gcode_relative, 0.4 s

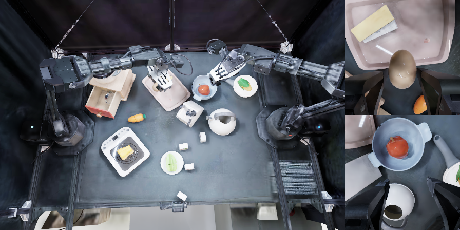R 171 -185 152, 11 18 -98, 51 -85 -10, 56. L 185 72 86, -2 3 -100, -86 -51 0, 41. Camera -275 18 974, 34 -1 -94, -3 -100 0

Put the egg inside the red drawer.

T1 G91 G1 X0.0 Y0.0 Z0.0 A0.0 B0.0 C0.0 S55.8
T2 G91 G1 X-4.0 Y15.4 Z14.1 A0.0 B-1.0 C-9.5 S0.6
